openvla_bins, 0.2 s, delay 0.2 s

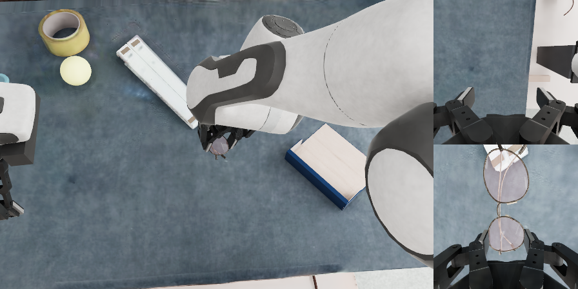R 6 -3 898, -29 54 79, 91 -10 40, 46. L -286 53 608, 2 48 88, 11 87 -48, 85. Camera 865, 0 -48 -88

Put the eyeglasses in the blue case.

152 131 126 128 123 121 19 128 128 128 128 128 128 255
